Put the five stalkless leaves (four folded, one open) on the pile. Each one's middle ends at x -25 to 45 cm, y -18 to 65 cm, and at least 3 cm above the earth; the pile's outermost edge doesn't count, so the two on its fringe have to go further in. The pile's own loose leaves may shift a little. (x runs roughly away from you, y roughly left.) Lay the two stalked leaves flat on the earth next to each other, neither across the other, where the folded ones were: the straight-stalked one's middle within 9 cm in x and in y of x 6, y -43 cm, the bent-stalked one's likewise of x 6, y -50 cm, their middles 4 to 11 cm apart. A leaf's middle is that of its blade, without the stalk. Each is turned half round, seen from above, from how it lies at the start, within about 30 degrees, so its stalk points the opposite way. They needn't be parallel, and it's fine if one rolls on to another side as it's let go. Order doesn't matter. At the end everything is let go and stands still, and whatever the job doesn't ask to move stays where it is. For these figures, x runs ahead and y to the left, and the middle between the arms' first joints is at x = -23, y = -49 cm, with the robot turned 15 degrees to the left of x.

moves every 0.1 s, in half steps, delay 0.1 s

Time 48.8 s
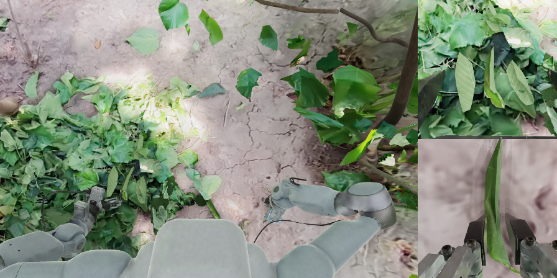C569 R578881311501600500412501547021e622732288 L410828326521567571596500472101e361698242

R458450501500564502490
R454466499500570502490
R454480495502574500490e506534468
R454488495500574500490e504544466
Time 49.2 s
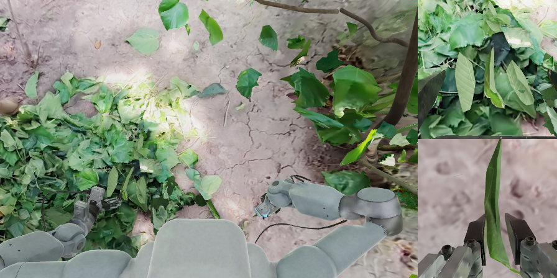C569 R570872311501600500445500583021e625731283 L410828326521567571596500472101e361698242

R447494491500574502490
R450498499502572502490
R448500495500572502490
R458500503502572496490e418412661
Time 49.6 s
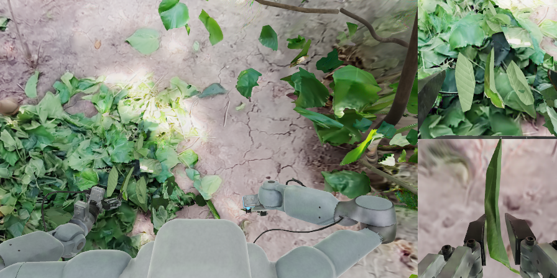C569 R561871309499600499492501600021e625738279 L410828326521567571596500472101e361698242

R478498507501586488490e422432631
R492498508501602484490e447472577
R486498505499610482490e466510534
R476500497499612484490e476538507
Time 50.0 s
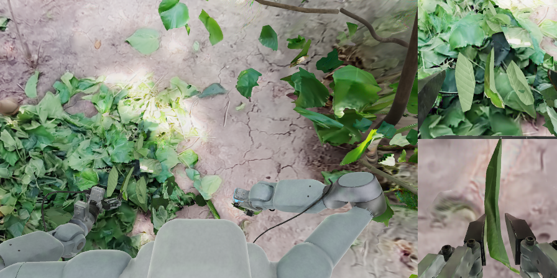C569 R548871309495600500537502593021e616732296 L410828326521567571596500472101e361698242

R461500490497610490490e482552493
R453502487496606494490e481558487
R451508491498594496490e481560483
R452512497500578498490
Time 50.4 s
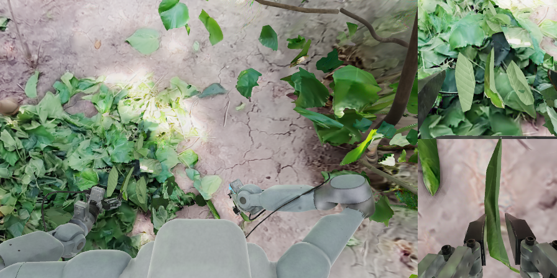C569 R540871307500600499589501545021e612741296 L410828326521567571596500472101e361698242

R460520498500574500490
R464528500502574500490
R474544500500572498490e480570459
R478554497500568498490e477574453
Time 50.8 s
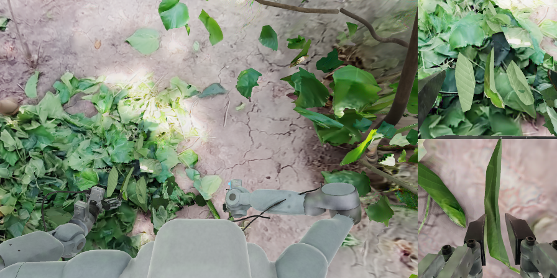C569 R531876307499600500600501491021e607752292 L410828326521567571596500472101e361698242

R492558496500542498490
R500558498500512500490
R506542504
R508528502
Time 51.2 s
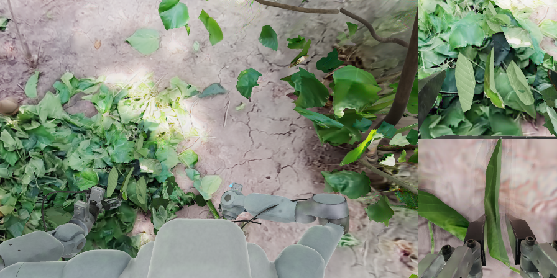C569 R528887307499600500594501467021e603762286 L410828326521567571596500472101e361698242

R504514500500500498514
R506506500500498498514
R506502500500498498511
R506502500
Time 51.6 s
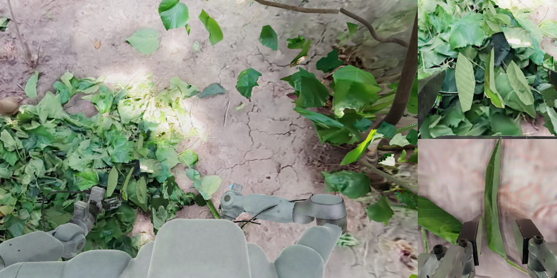C569 R528889306499600500594500467032e602763286 L410828326521567571596500472101e361698242

R504502502
R504502502
R504500502
hold
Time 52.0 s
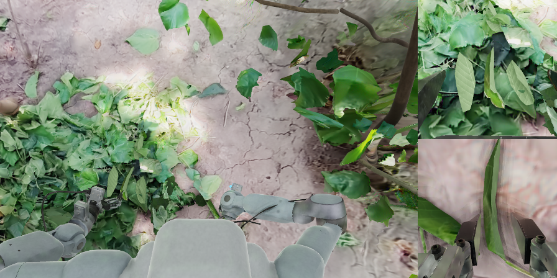C569 R529889307500600500594500467033e602763286 L410828326521567571596500472101e361698242

hold
R502480500
R502460500
R508426500
R516400499504502502500
R528392500512500499528e564458466
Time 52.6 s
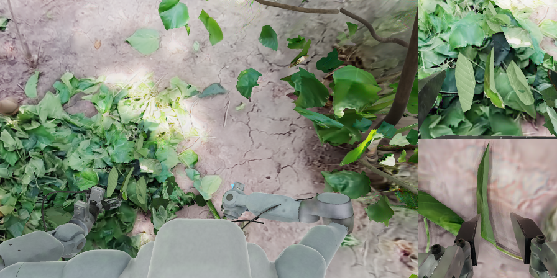C569 R532879306501600500594499467033e607759286 L410828326521567571596500472101e361698242

R536394494516498499528e565458456
R541404486514500499540
R547412487514500499538
R535434490508500500534
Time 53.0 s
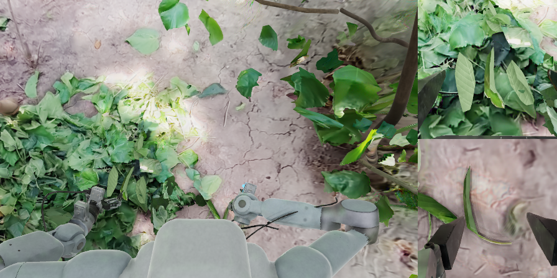C569 R540861306504600509594499467067e618750279 L410828326521567571596500472101e361698242

R525454488504500500519
R510476497502498502508
R504492498
hold
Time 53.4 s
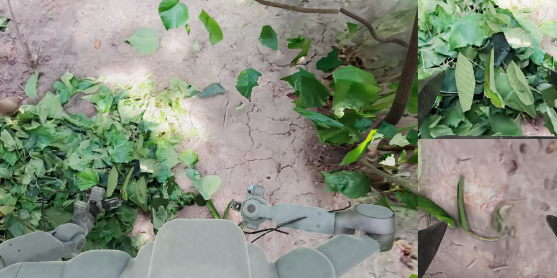C569 R547851305504599514594500467101e625743274 L410828326521567571596500472101e361698242

hold
hold
hold
hold
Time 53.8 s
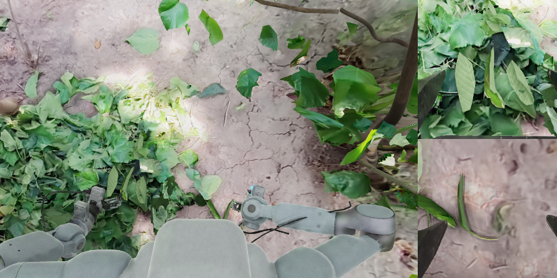C569 R547851305504599514595501467101e625742274 L410828326521567571596500472101e361698242

hold
hold
hold
hold
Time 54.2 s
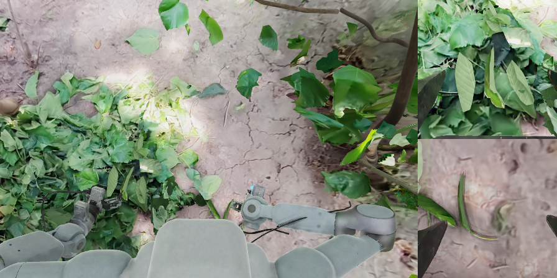C569 R547851305504599514595501467101e625742274 L410828326521567571596500472101e361698242

hold
hold
hold
hold
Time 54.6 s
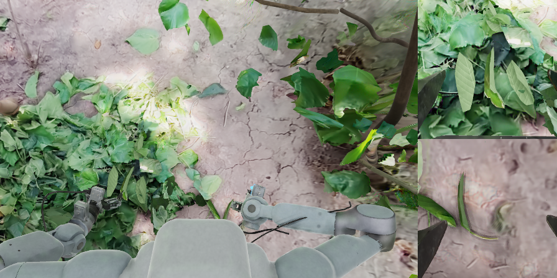C569 R547851305504599514595501467101e625742274 L410828326521567571596500472101e361698242

done
